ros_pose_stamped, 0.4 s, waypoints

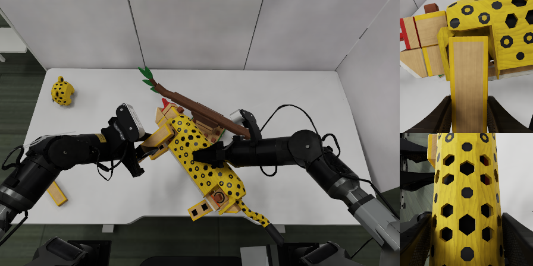R 220 -23 288, 11 87 -49, 34 -49 -80, 62. L 250 114 276, 38 -59 -71, -87 -49 -6, 31. Camera 4 -2 856, 43 -1 -90, 2 -100 2
right_pose: {position: {x: 0.2202, y: -0.0227, z: 0.2878}, orientation: {x: -0.853, y: -0.124, z: -0.136, w: 0.488}}
right_gripper: {position: 0.0625}
left_pose: {position: {x: 0.2499, y: 0.1140, z: 0.2762}, orientation: {x: 0.793, y: -0.475, z: 0.342, w: 0.167}}
left_gripper: {position: 0.0310}

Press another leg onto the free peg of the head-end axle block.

right_pose: {position: {x: 0.2195, y: -0.0209, z: 0.2907}, orientation: {x: -0.854, y: -0.123, z: -0.136, w: 0.488}}
right_gripper: {position: 0.0213}
left_pose: {position: {x: 0.2500, y: 0.1140, z: 0.2759}, orientation: {x: 0.794, y: -0.475, z: 0.342, w: 0.167}}
left_gripper: {position: 0.0000}
